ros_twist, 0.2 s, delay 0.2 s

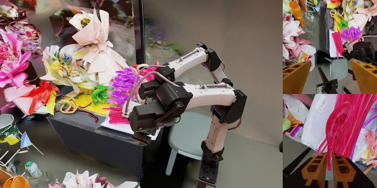R 322 115 104, 18 6 -98, 56 -83 5, 9. L 288 351 320, 56 -35 -75, 1 -90 43, 94. Camera 99 824 931, 27 -68 -68, -93 -36 -1

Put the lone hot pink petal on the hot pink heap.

right_twist: {linear: {x: 0.014, y: -0.136, z: 0.036}, angular: {x: -0.31, y: -0.02, z: 0.33}}
right_gripper: {position: 0.000}
left_twist: {linear: {x: 0.000, y: 0.000, z: 0.000}, angular: {x: 0.00, y: 0.00, z: 0.00}}
left_gripper: {position: 0.094}
